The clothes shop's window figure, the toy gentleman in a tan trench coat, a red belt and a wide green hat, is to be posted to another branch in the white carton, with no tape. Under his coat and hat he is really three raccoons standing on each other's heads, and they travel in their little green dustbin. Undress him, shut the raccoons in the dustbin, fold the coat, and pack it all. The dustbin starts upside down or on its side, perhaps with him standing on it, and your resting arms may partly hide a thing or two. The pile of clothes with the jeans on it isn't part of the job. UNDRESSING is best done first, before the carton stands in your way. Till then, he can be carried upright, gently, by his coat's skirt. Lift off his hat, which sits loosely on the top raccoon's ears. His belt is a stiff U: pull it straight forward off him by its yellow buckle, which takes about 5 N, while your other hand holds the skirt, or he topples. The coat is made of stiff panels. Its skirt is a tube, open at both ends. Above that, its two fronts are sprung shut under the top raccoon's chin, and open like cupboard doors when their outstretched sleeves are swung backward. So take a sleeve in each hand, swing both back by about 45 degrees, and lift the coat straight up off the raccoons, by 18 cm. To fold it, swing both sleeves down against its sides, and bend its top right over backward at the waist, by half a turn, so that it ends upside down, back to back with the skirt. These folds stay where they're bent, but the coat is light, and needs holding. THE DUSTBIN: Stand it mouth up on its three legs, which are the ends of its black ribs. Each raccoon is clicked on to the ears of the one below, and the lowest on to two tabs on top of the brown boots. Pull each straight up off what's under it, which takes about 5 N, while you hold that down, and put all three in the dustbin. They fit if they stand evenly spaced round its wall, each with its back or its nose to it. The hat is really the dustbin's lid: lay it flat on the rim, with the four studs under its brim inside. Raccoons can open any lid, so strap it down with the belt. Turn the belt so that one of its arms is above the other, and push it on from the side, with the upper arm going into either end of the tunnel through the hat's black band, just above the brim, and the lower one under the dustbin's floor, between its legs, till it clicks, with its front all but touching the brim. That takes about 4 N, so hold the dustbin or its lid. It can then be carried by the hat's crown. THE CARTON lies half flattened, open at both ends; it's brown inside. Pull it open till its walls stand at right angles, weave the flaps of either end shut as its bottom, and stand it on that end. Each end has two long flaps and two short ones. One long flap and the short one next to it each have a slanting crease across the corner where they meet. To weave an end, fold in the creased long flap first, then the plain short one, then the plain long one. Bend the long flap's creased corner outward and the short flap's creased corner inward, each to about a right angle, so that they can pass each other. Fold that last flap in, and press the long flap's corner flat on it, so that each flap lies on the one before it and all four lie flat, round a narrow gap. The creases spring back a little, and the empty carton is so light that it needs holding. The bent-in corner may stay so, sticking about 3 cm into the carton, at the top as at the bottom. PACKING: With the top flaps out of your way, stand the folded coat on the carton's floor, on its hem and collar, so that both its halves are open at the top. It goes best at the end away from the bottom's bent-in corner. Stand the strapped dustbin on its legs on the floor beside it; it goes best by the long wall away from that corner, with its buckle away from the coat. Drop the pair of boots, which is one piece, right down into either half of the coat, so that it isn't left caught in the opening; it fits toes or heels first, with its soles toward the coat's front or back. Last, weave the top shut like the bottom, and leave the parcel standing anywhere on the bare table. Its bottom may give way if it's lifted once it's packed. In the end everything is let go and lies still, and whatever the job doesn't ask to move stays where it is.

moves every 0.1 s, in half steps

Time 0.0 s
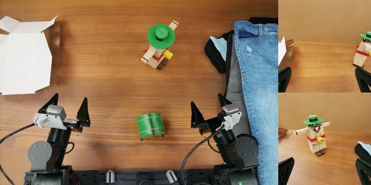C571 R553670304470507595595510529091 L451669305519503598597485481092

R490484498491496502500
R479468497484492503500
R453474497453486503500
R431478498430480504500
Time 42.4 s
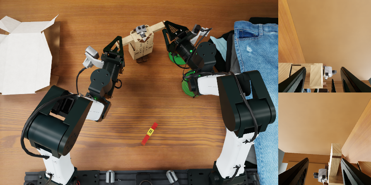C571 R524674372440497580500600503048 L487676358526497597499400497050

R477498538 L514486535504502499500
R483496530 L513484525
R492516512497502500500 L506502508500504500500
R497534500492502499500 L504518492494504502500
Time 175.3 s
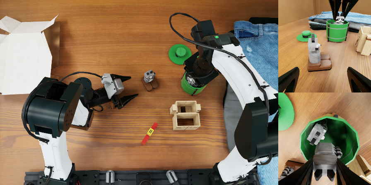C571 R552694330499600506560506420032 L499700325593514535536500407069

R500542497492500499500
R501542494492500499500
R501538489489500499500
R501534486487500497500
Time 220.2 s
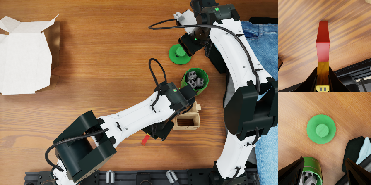C571 R549684359499596528586486550061 L511699281487597479582499442013

R463620531495594541500
R471606512490572532500
R488564495489546517500
R501534486491528505500
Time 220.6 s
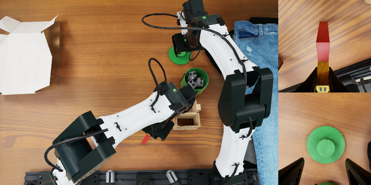C571 R545697363497596529598498519061 L511698281487597479582499442013

R503522485493516501500
R503520485493508501500
R501520486493504501500
R501520486493502498500
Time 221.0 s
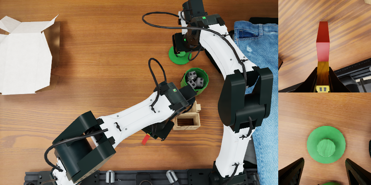C571 R545698363497596529599499513061 L511699281487597479582499443014

R501520486493502498500
R501520486493502498500
R501520486493502498500
R501520486493502498500
R501520486493502498500
R501520486493502498500
R502516490
R502510493
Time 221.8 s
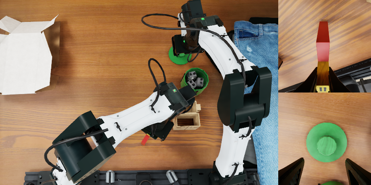C571 R545699362497596527599499512061 L511699281487597479582499443014

R502506496
R502504496
R500504497
R500504497
R502504499
R502504499
R502504499
R502504499
R502504499
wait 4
R504506505501498502500
R507510512503496503500
R509520524504494505500
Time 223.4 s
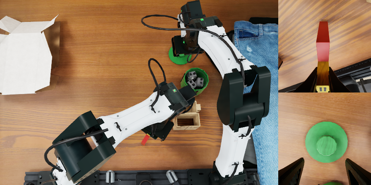C571 R545701362498596526599499512061 L511699281487597479582499443014

R507528533505494509500
R508534532504494507500
R510534531504494507500
R505528522502496506500
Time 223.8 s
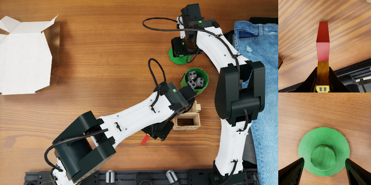C571 R546708364497597526599499514061 L511699281487597479582499443014

R503524516502496506500
R503516513502496506500
R502510512502496506500
R497506503501498502500
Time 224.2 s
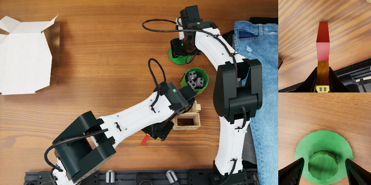C571 R546712365497597526599500514061 L511699281487597479582499443014

R493504498500498497500
R493500498
R496498501
R497498503
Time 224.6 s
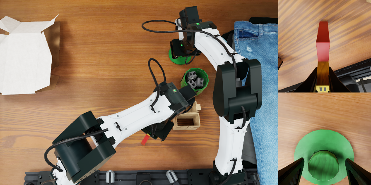C571 R546712365497597525599499515061 L511699281487597479582499443014

R497498503
R497498503
R497498503
R497498503
R497498503
R497498503
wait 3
R500498503501500502494
R500500503501500502494
R500498503501500502488
R501500502500500500488
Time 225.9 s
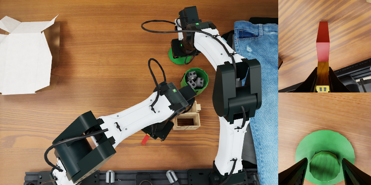C571 R546712365497597526599499515049 L511699281487597479582499443014

R500500500500500500488
R500498500500500500488
R500500500500500500488
R501500502500500500488
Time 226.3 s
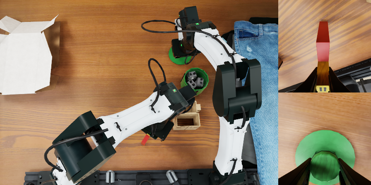C571 R546712365497597526599499515038 L511699281487597479582499443014

R500500500500500500494
R501498502500500500494
R500500500500500500494
R500500500500500500504
R497460515510500502500 L509488505503502497500
R494420531517500504500 L517476511505502493500
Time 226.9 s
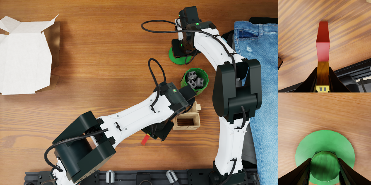C571 R546712365497597525599499515038 L511699281487597479582499443014

R495390525517504504500 L522450513508502488500
R495360522517506504500 L523426515510502484500
R502336499514532507500 L514390523508504472500
R507318481513554510500 L510364534509506461500
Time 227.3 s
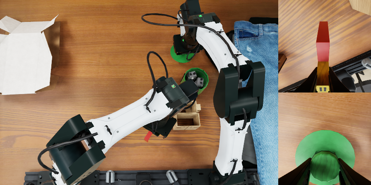C571 R546701362499598520600499508038 L512688283495598483582495443014

R514320460513588513500 L510348559516514435500
R518332446514610514500 L516342575522522414500
R524380425511628509500 L512382576528534406500
R531422412507636505500 L513424572535544405500
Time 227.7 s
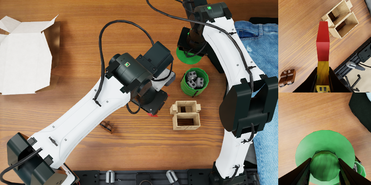C571 R548684352506598516594500467038 L513667297532595497575473440014

R532462408508642501500 L509490558546554415500
R534488404510644497500 L512532555555558420500
R531504422517632496500 L515588550561558433500
R527508436523618494500 L515626542563554442500
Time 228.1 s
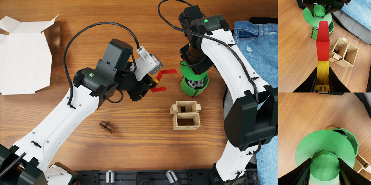C571 R552686335519598506548496413038 L514671317576562520543476413014

R522498461523586494500 L512650527561548457500
R516488482520558496500 L508666516551542468500
R514488491513534497500 L506644498533534483500
R514492491506520495500 L503610487518526490500
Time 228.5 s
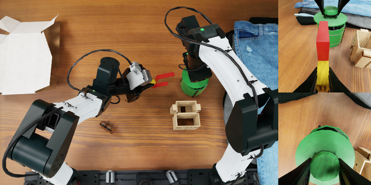C571 R553689331524597504522498402038 L515694325589539524526500403014

R510488494505512496500 L506558482507520496500
R509486498505506496500 L506532482499514498500
R507486499506504498500 L504520483497510500500
R507486499506504498500 L504520486496508501500
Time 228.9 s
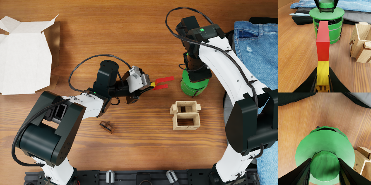C571 R554689331524597503519499402038 L515697324590537522522502403014

R507486499 L503520487496508501500
R507486499 L503520487496508501500
R507484499 L503520487496506501500
R507486499 L503520487496506501500
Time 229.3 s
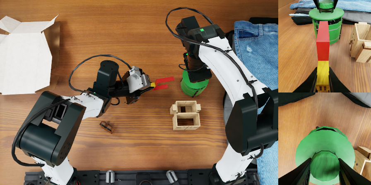C571 R554689330524597503518499402038 L515697324591537521522503402014

R507486499 L503520487494506499500
R507486499 L504520489494506499500
R507484499 L504520489494506499500
R507484499 L502520490494506499500
R507484499 L504520489496506501500
R506484501 L504518489496506501500
R506484501 L502518490496506501500
R507484499 L502518490496506501500
R506484501 L502518490496506501500
R507484499 L502518490496506501500
R507484499 L502518490496506501500
R507484499 L502516490496504501500
R507484499 L503510495
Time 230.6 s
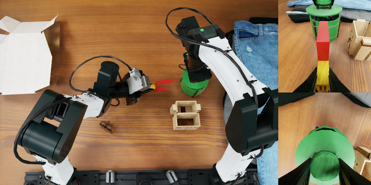C571 R554689330525597503518499402038 L515699323591537519520502402014

R507484499 L502504496
R506484501 L502504496
R504486502 L502504496
R503488500 L502504496
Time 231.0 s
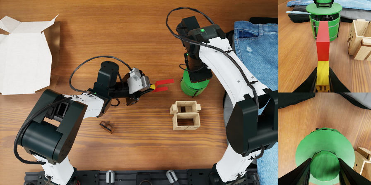C571 R554689330526597504518499402038 L515699323591537519520502402014

R501490502 L503504497
R502490499 L503504497
R501490502 L503502497
R501490502
R501490502
R501490502
R501490502
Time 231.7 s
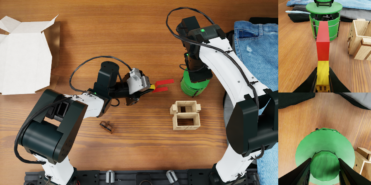C571 R554688330526597504518500402038 L515699323591538519520501402014

R501492502
R501494502
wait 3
R504498505503500500500
R506496508504502502500
R515496506507504502500 L504498502
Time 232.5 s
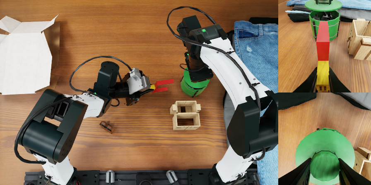C571 R554687331525597506518501402038 L515699323591538519520501402014

R519496505507504502500 L508496504
R521502500 L521486516506498498500
R518508500 L536474527510498497500
R513512500 L544476528510496497500
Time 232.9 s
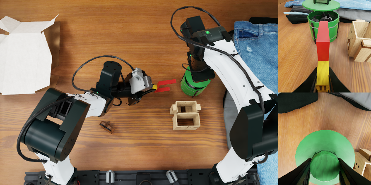C571 R556687331524597509516505401038 L518699323591537518518503402014

R509510498 L542480528507494499500
R510518499496500498500 L536492522503492500500
R508526501 L534496521502492499500
R507532499493500498500 L527496519502492499500
